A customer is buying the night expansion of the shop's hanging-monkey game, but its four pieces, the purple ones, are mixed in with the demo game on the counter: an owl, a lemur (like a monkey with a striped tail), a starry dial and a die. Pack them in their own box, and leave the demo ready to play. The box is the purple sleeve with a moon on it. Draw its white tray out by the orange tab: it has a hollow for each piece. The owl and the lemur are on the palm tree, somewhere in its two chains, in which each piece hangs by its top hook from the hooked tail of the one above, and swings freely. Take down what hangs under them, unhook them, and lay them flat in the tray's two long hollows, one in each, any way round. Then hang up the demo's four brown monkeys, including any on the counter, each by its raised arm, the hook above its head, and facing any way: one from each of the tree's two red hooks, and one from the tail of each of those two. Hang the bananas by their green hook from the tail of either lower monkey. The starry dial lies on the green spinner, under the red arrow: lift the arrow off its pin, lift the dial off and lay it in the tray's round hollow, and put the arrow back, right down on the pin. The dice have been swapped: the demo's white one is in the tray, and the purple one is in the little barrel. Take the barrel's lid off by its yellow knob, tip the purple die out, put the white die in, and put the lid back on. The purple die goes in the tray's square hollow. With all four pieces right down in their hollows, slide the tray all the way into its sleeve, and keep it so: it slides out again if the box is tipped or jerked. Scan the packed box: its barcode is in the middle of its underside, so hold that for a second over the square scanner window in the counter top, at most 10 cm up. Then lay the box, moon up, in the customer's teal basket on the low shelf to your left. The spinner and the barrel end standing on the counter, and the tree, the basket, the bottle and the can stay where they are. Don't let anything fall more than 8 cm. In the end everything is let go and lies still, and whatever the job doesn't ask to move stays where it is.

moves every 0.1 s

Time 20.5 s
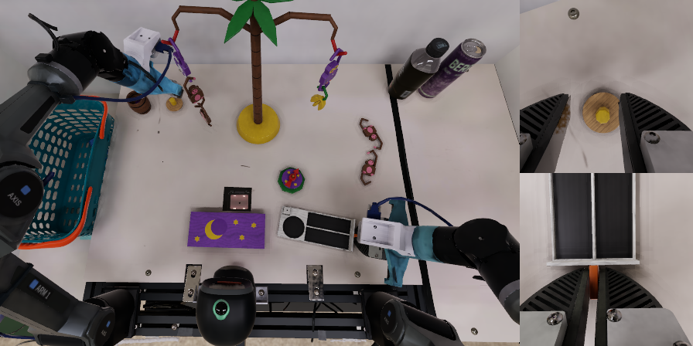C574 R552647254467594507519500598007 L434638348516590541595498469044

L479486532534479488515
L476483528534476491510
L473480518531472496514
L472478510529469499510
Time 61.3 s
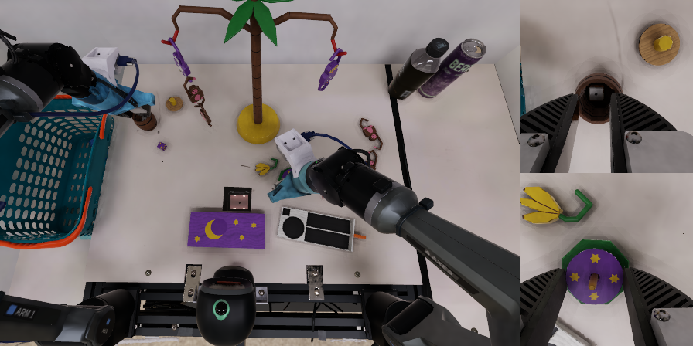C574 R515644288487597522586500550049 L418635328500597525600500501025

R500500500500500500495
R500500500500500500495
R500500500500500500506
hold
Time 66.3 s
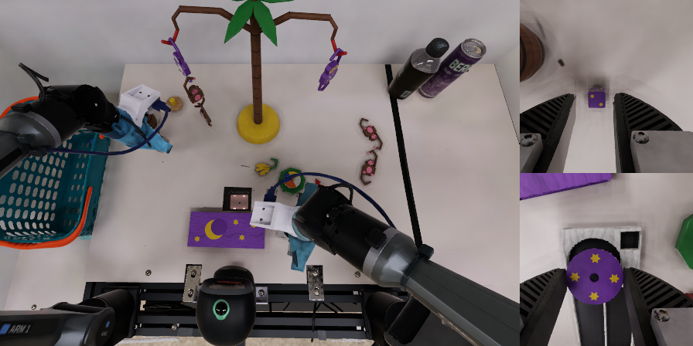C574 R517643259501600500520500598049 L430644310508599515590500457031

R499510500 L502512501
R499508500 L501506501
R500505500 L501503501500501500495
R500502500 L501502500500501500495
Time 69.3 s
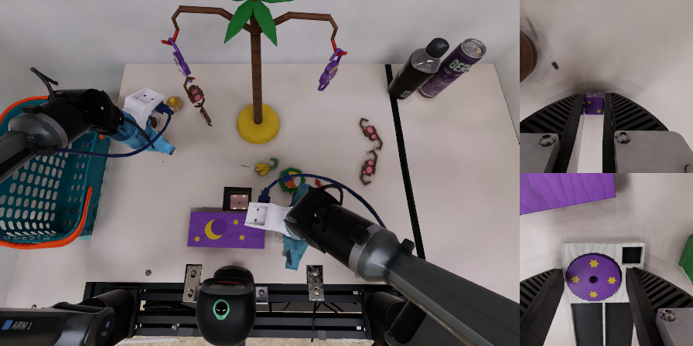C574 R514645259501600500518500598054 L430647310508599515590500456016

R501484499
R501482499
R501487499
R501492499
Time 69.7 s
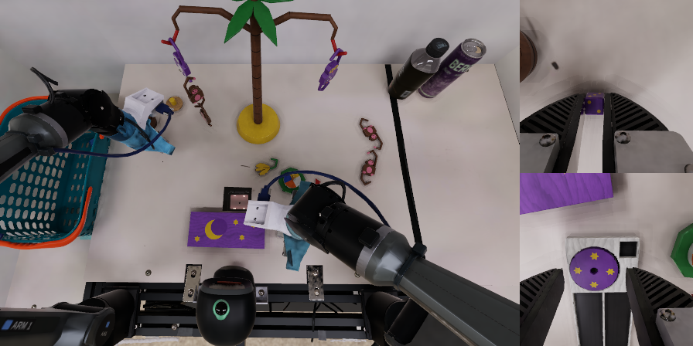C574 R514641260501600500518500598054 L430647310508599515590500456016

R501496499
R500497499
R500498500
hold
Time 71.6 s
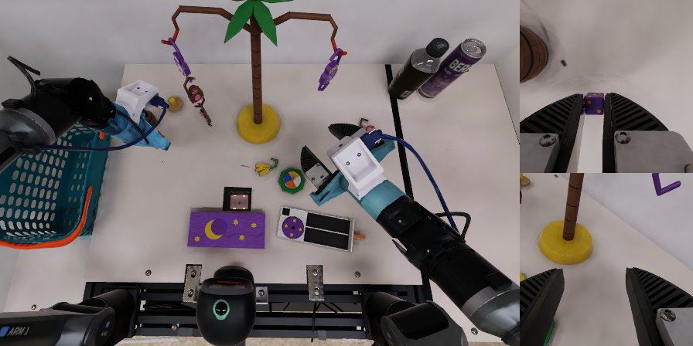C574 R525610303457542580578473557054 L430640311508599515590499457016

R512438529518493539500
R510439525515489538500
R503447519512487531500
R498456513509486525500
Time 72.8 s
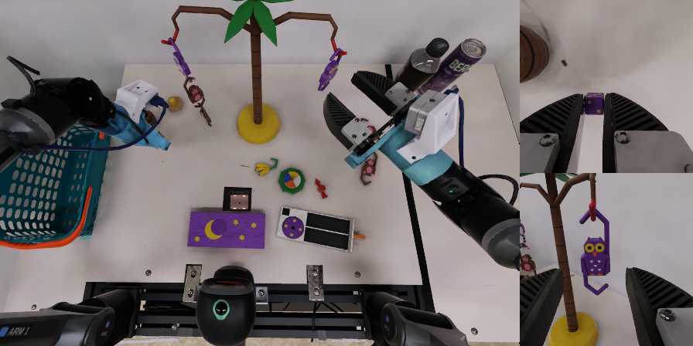C574 R529587314435500576576501565054 L430640311508599515590500457016

hold
hold
hold
R495500507500500499495 L512499487499507500500
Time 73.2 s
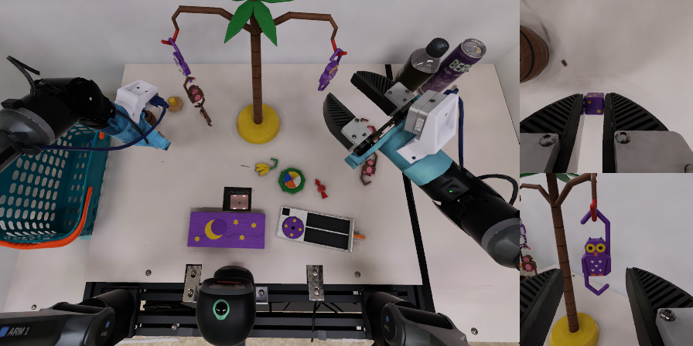C574 R529587314435500576576501565054 L431640310508599515590500456016

R490499513500500500495 L523497474499514501500
R486499517500500500492 L541496458498524501500
R487498519500501500494 L553498448497531501500
R494499514 L563499450496535500500
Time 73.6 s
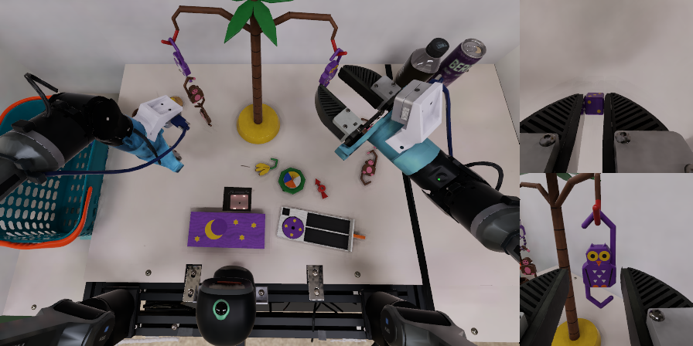C574 R524587317433499574574500567045 L444638299510599512576500435016

R499499509 L569500455496536500500
R501500505500502500495 L573501461496536500500
R501500504500502500495 L574501465497535500500
R501499504500502500492 L575502468498534499500
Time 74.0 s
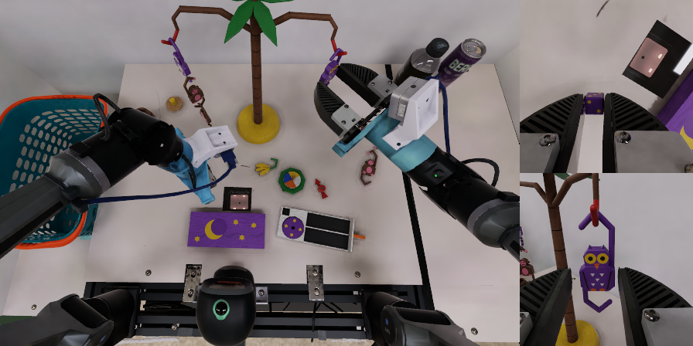C574 R524587318433499575575500567039 L468636287514599505544499410015

R501499503499502500492 L575504467498534499500
R501499503499501500492 L574505466499533500500
R501499502500501500492 L574505465499533500500
R500498500500500500492 L568507465500531500500
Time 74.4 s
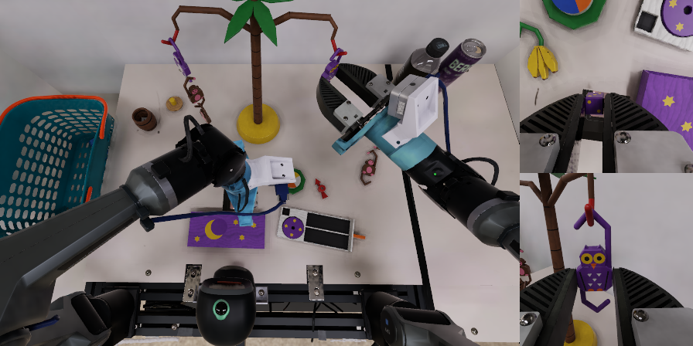C574 R524587319434500575575500566031 L494636278516599501508499400015

R500499500500500500492 L563509466501529500500
R500496500500500500495 L549510472500522500500
R500492499500500500495 L537510479500517500500
R500490499500500500506 L519512488499509500500
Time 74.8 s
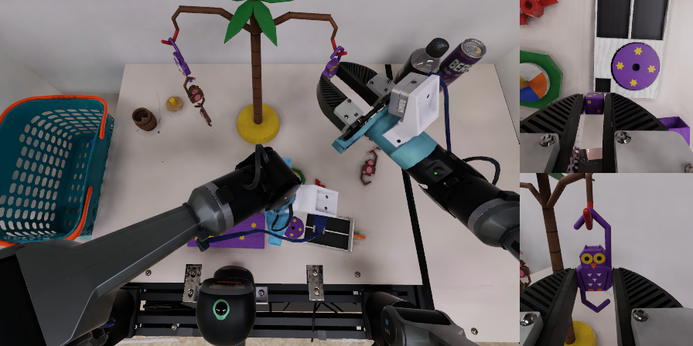C574 R524586320435500576576500565030 L510638269517599498483501401015

R499489498 L508514494499505500500
R498492498 L501516497
R497496497 L500517498
R500496500 L500515498
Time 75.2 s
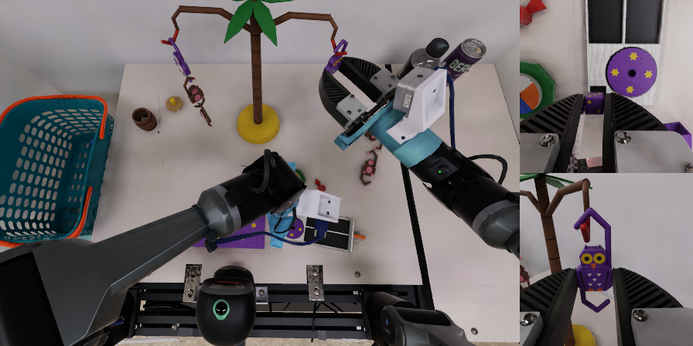C574 R524584320435500576576501565030 L511641269516599498481501402015

R503494502 L501511499
R506494505 L501508499
R510495507 L501507499
R515495507 L501507499
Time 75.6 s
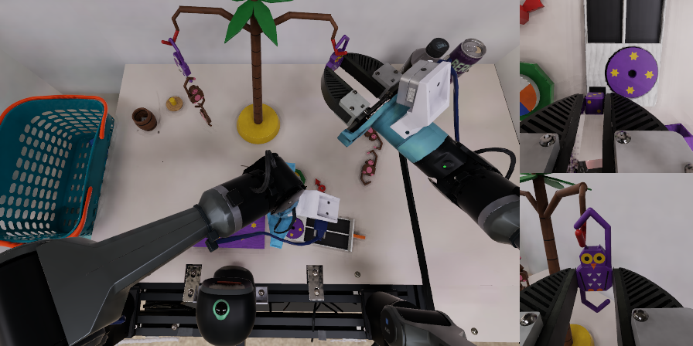C574 R526583322435501576576500565030 L511642268516599497480501402015

R518495506 L501507499
R516498497 L500506499
R515500489 L499504499
R509501489 L499502500
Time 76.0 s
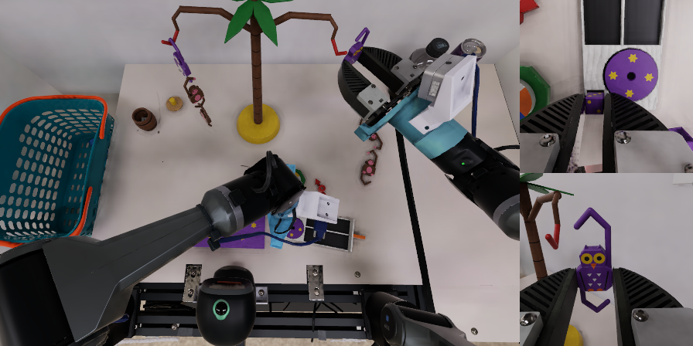C574 R533582323436500577577500564030 L511643268516599497480500402015

R503501491
R498501493
R498501494
R498501494
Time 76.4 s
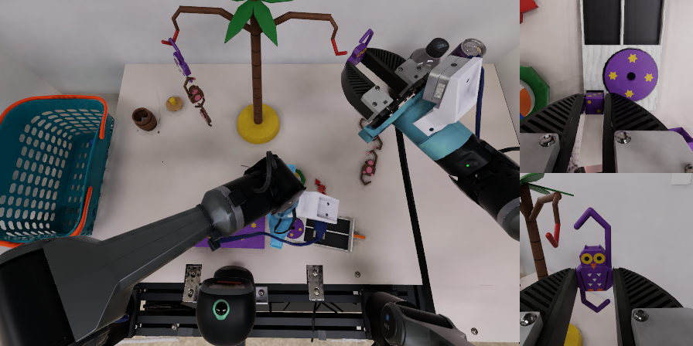C574 R533582322435500576576500565030 L511643268516599497480500402015

R498501494
R498501495
R499500497
hold
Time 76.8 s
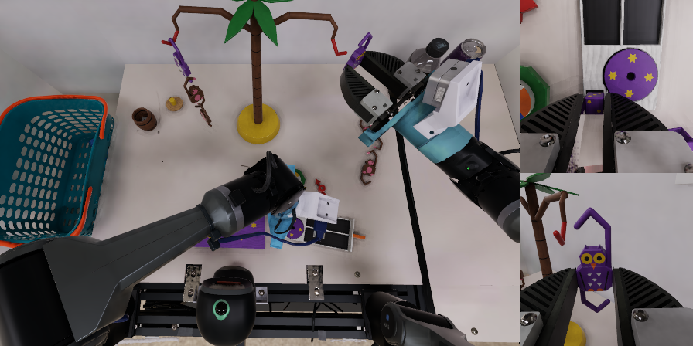C574 R533582321434500575575500566030 L511643268516599497480500402015

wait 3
L500502501500499501500
L500503501
L500504501
L500504502
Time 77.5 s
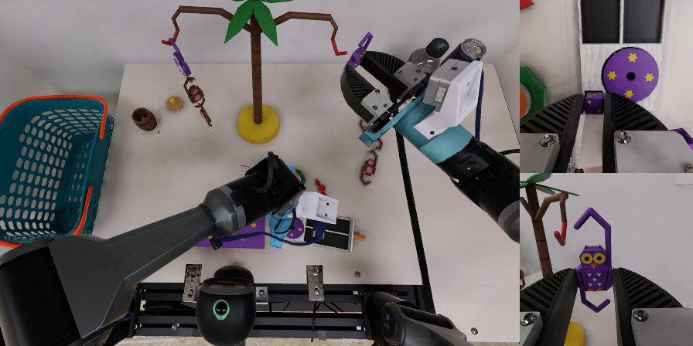C574 R533582321434500575575500566030 L511644268515599496480499402015

L500503502
L500502502
L500501501501499500514
L500500501501499500509
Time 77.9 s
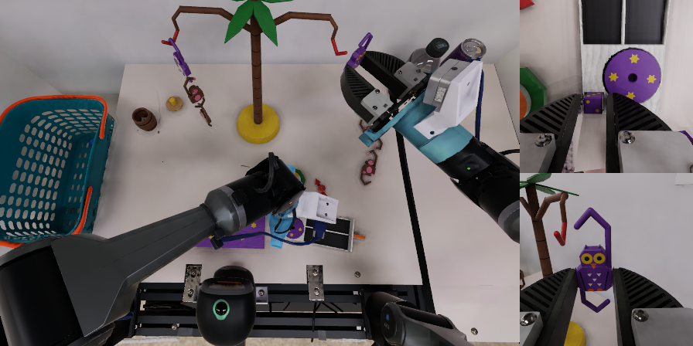C574 R533582321434500575575500566030 L511645268516599496480499402022

hold
hold
hold
hold
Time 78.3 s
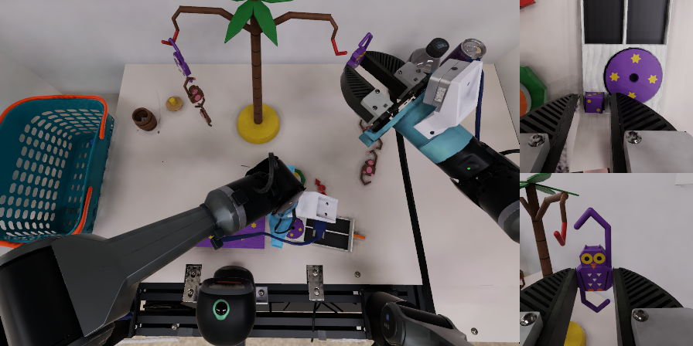C574 R533582321434500575575500566030 L511645268515599497481500402025

hold
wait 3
L500490500
L500481500
L500477499
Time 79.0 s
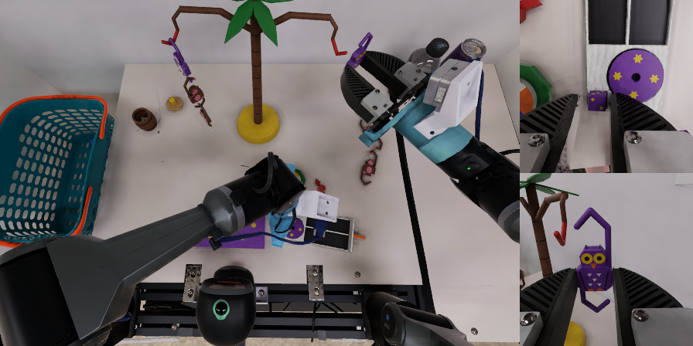C574 R533582321434500575575500566030 L511643269516599498481501402025

L499475499
R505519500497505494500 L489480509505494497500
R510537500494511488500 L480484520511488494500
R509560495490516476500 L466492535518480488508
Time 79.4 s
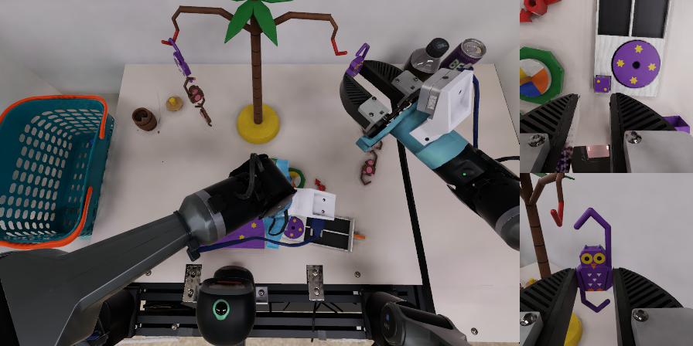C574 R534589319439507579579497562030 L507637271520598505489508401026

R506574490487519467500 L458497547523475484508
R501575479484516461500 L452501553524474479511
R499573471482512459500 L451501553524475477507
R500565462478505459500 L453500549520478475509
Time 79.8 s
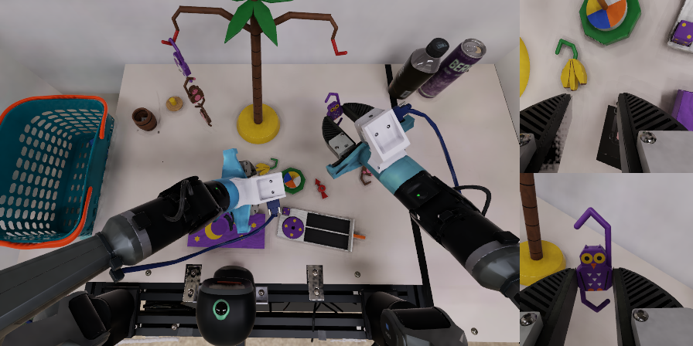C574 R532611312461542582580472553030 L490639286532587537521531407039

R501559455475501461500 L455498544517481474506
R507545459476499467500 L458495538513485475507
R506531465480496476500 L475493525508491482500
R503526461477492478500 L477492521507494483500
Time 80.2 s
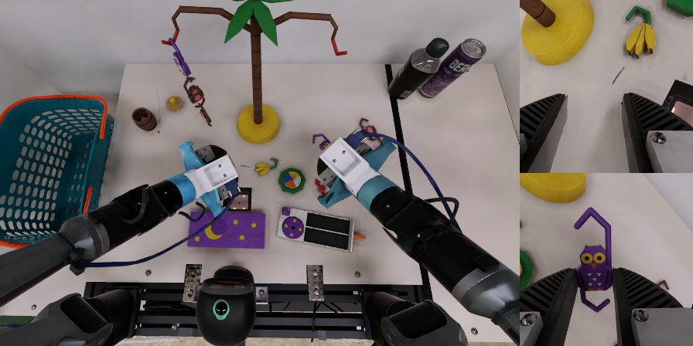C574 R534626298480572567567459563030 L476640296543573553543535417046

R499525451470486480500 L475491521506494481500
R499527441464483479500 L465492525505492478500
R502525438461480481500 L463491524503493476500
R504523437460479483500 L465492523502495476500
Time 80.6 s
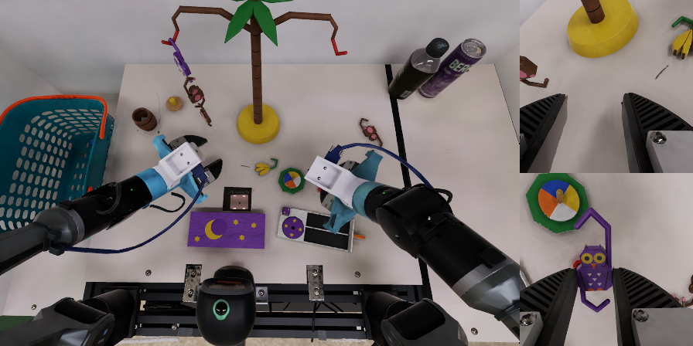C574 R535634282490594534546474585030 L464637304553559561558528424047

R506521439460478487500 L470490524501497474500
R507519441460479490500 L474488526501499473500
R506515452467483493500 L483486528501501474500
R505511462473487496500 L491483529502503476500
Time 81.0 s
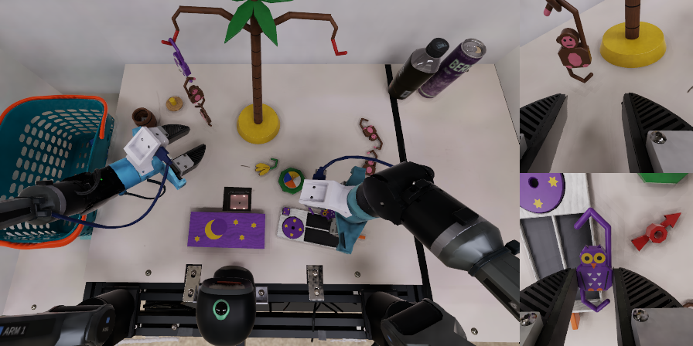C574 R538640265498600495525505597030 L456635312565542563566510425047

R503506477484492498500 L499485525502505480500
R500502488491496499500 L502487521502505483500
R499500493495498500500 L502492513502503489500
R499500496496499500500 L501495507501502494500
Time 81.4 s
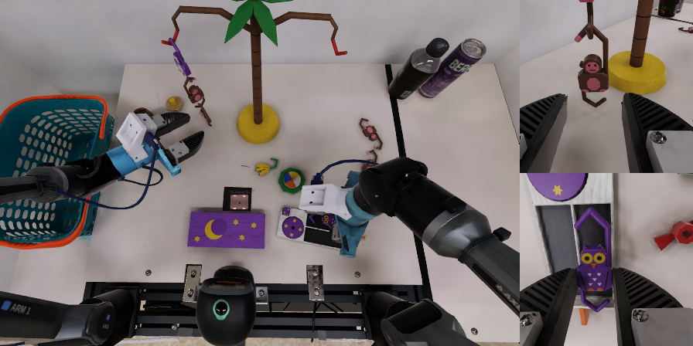C574 R538641262500599487521513597030 L456632318574529560563500423047

R499500496496499500500 L500497504
R499500496496499500500 L499498504
R499499496 L499499504
R499499497 L498499504
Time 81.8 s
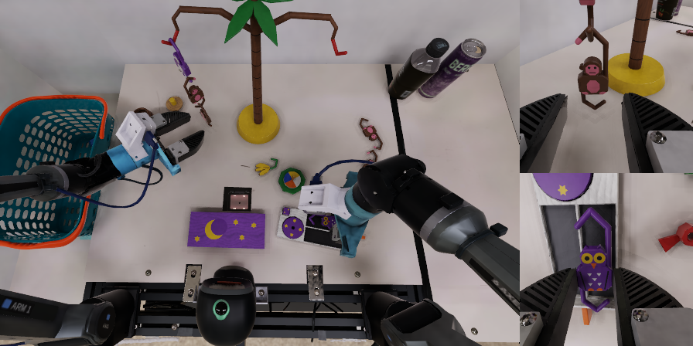C574 R538641261500599484521515597030 L457631318575529560563499422047

L499499503
L499499502
hold
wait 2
R500505500 L506500505500498500500
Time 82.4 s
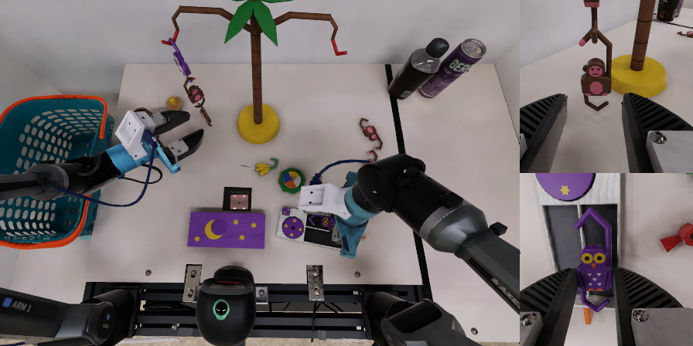C574 R538641261500599484521516597030 L456631319575528560563500422047

R501510499500499499500 L513500510
R501513499 L516500514501497500500
R501514499 L516502514500497501500
R501513499 L510503509500497502500
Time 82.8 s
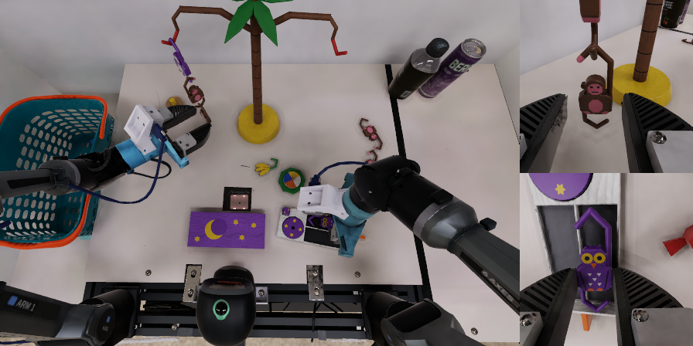C574 R538644261500599483521517596030 L461630323574526562565499424047

R500511499 L505504505
R501508499 L501504502499499502495
R501506499 L501504501499499502495
R501504499 L501504501499500502492
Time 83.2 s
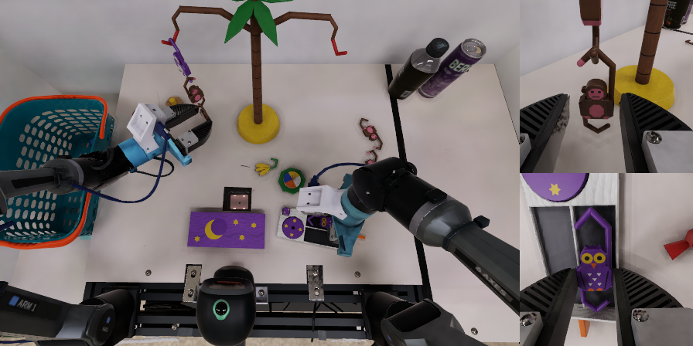C574 R538645261500599483521516596030 L461630324573526563566499424041

R500503498 L501504500500500502492
R500503498 L501503500500500502492
R501503498 L501502500500500501492
R501503499 L500501500500500501492
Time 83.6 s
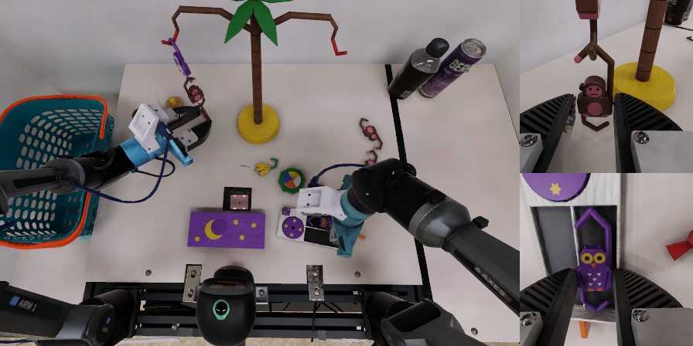C574 R538646261500599483520516597030 L462631324573528563566500424031

R501502500 L500500500500500500492
R501502499 L500500500500500500492
R501501499 L500500500500500500495
L500500500500500500495
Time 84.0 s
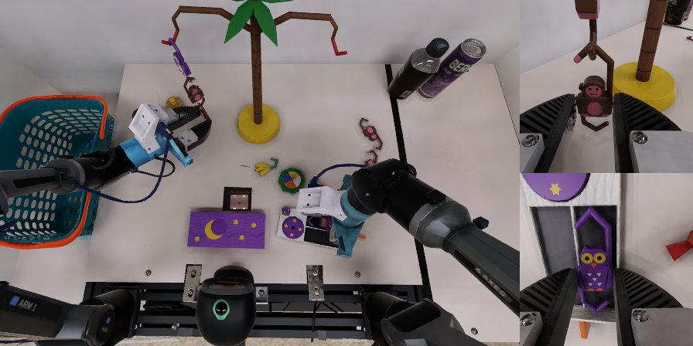C574 R538646261500599483520516597030 L462631324573528563566500424030

R501501500 L500500500500500500506
R501501502
R501501503
R502501505
R501501505
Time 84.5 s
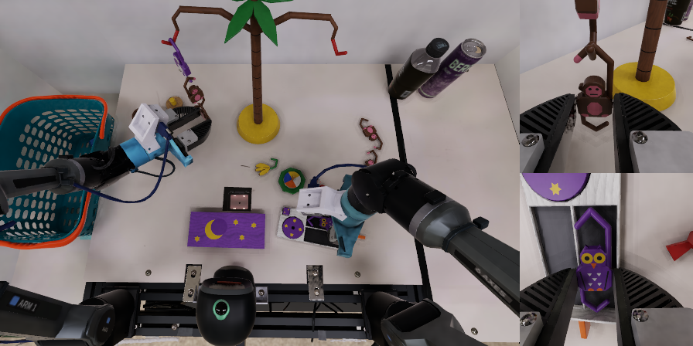C574 R538646261500599483520516597030 L462631324573528563566500424030

R501501504
R501501504 L500496500
R501501504 L500493500
R501501504499500499514 L500490500
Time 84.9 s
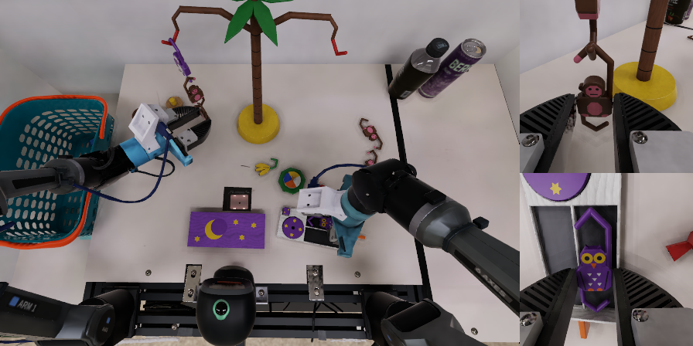C574 R538646261500599483520516597032 L461631324572528563566500425030

R501501504 L501488500
R501501505 L501489499
R501502508501500499492 L502491499
R501502509501500499492 L504492496
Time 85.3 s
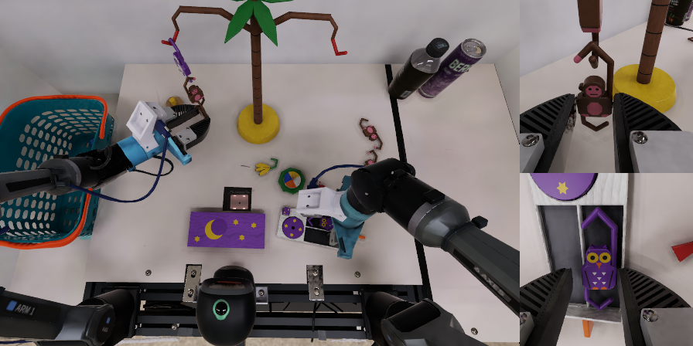C574 R538645260501598482519518597037 L461629324572528563566500425030

R501502508501500499495 L506491494
R501501506 L509490490
R501501506 L510492488
R501495506 L508494485
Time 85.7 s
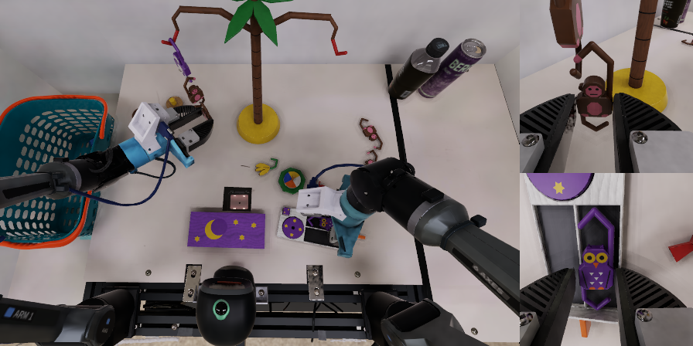C574 R538645260501598482519517597034 L464627321573528563565500424030

R501489505 L506496484
R501485505 L498497482
R500481506 L492497481
R500483506 L492495486
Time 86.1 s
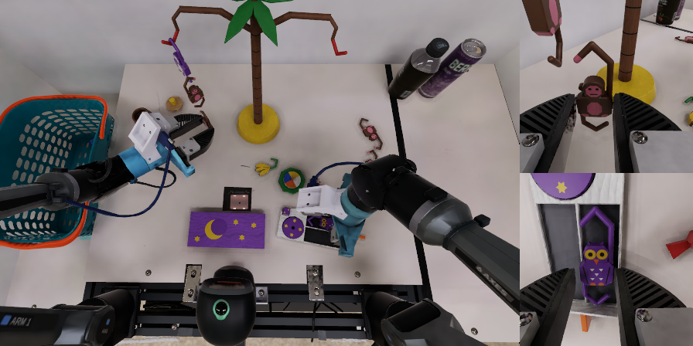C574 R538643261501598482518518597034 L464628316572530563566499425030

R500487506 L495494492
R500491505 L499493496
R500492505 L500493497
R500492505 L500493497
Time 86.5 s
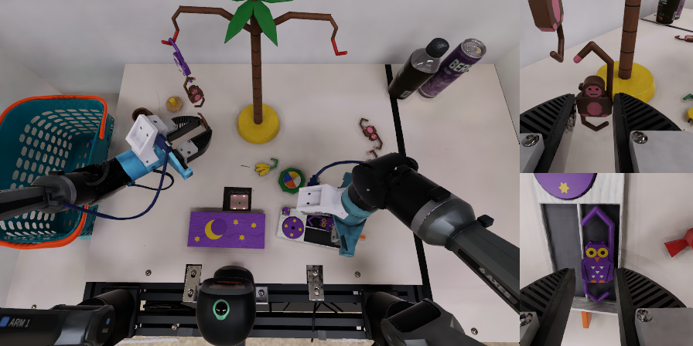C574 R538643261501598482518518597034 L463628315572530563566500425030

R500491505 L500493497
R500493505 L500494498
R501496503 L500497498
R501498501
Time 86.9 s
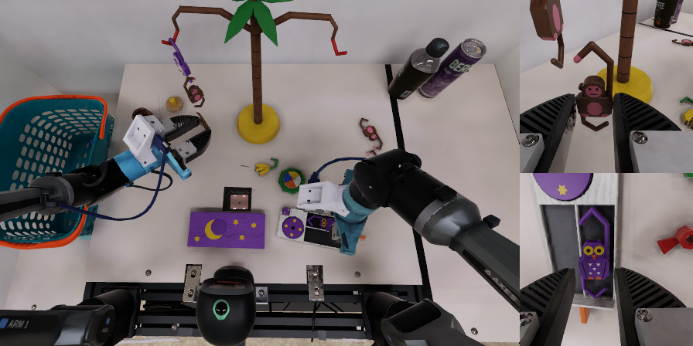C574 R538641262501598483519517597034 L463626315573528563565500424030

hold
hold
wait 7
R500492502505497501495
R499483503509495502495
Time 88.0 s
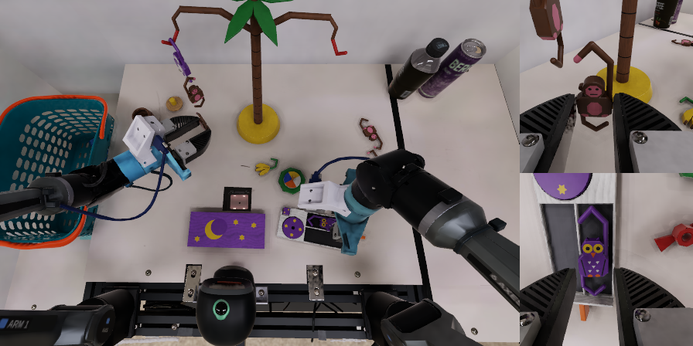C574 R538639263501599486518514597031 L463626315573528563565500424030

R499491500512489502492
R498505494513485502492
R499518491509486501492
R498522495506490500492
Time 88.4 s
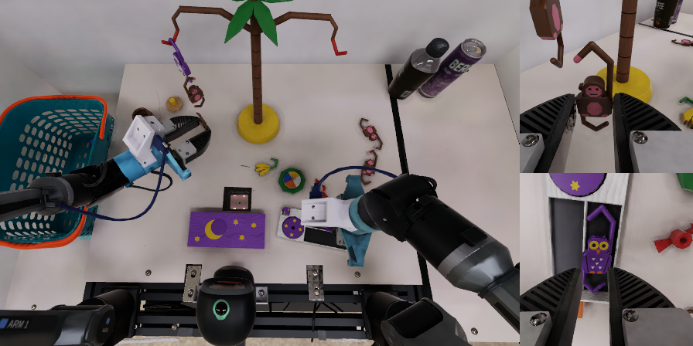C574 R538639261500600497507503600020 L463626315573528563565500424030

R498516498503494500492
R498509500502497500492
R499509499501498500493
R499511498500498500495
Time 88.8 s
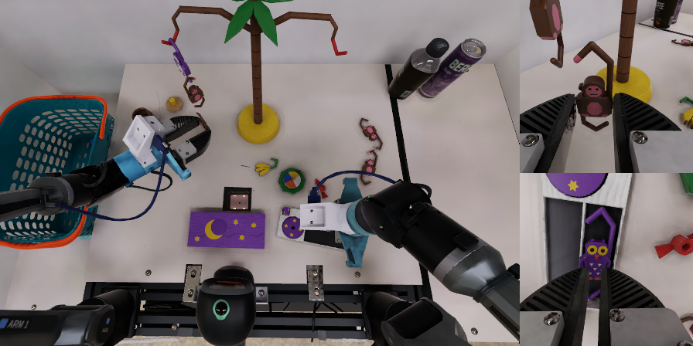C574 R538641261500600500504500600008 L463626315573528563565500424030

R499514498500498500495
R499515498499498500495
R499512498
R499509498
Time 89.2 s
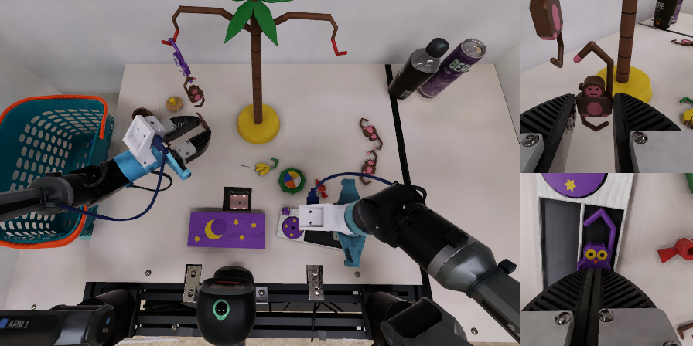C574 R538644261500600500504500600000 L463626315573528563565500424030

R500507499
R500506500
R500506501
R500506502
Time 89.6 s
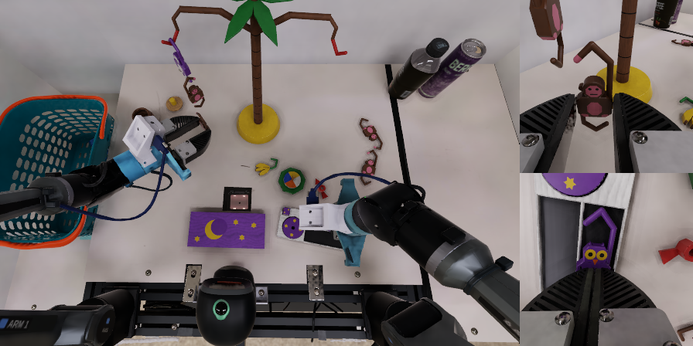C574 R538644261500600499503501600000 L463626315573528563565500424030

R500505502
R499504502
R499498501
R499492501
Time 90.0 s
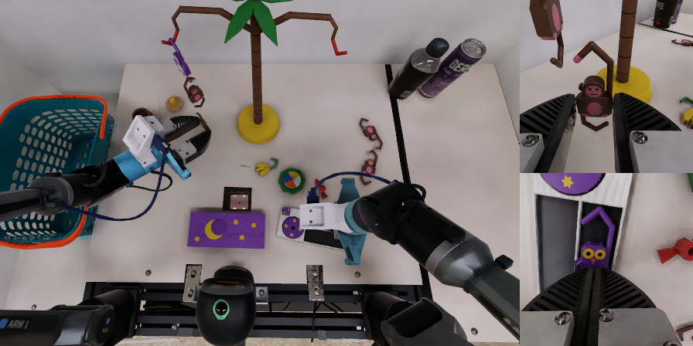C574 R538644262500600500503500600000 L463626315573528563565500424030

R499493501500500500540
R499496500500499500540
R499499499500499500540
R499500499500499500529
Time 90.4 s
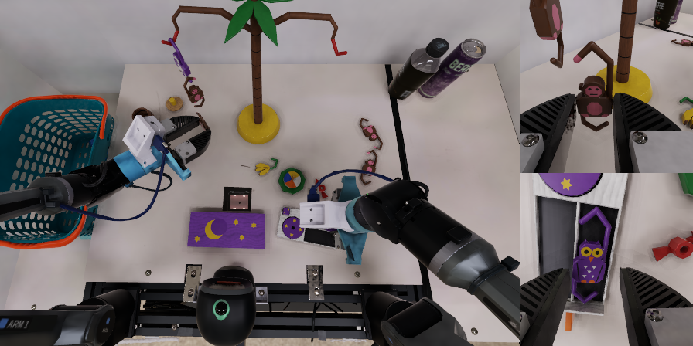C574 R538642262500600500503500600048 L463626315573528563565500424030

R499500499500500500516
R499500499500500500507
hold
hold
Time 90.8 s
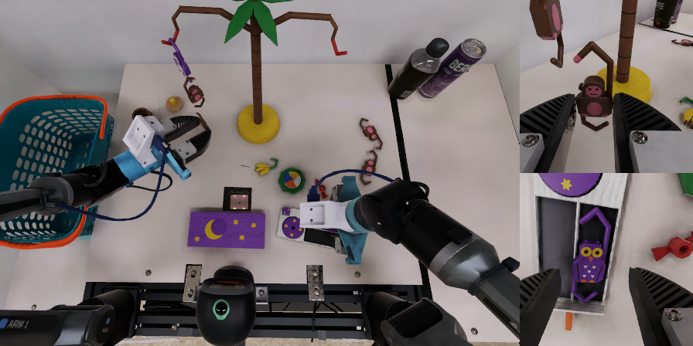C574 R538642262500600500503500600060 L463626315573528563565500424030

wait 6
R500502498500506500495
R499503496500512500495
R499505496500514500492
R500508496499513500492
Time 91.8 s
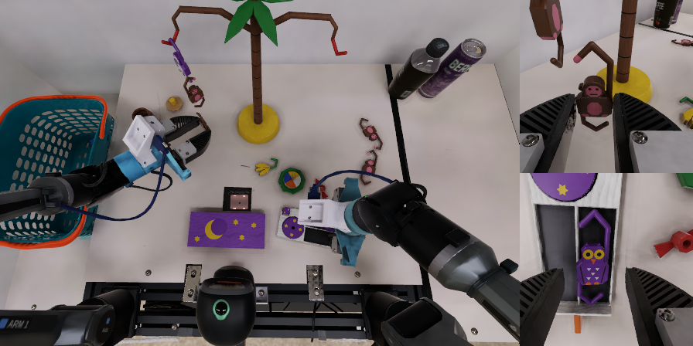C574 R538643261500600500514500599052 L463626315573528563565500424030

R500510497500507500492
R500512499500503500494
R500510500
R500508500
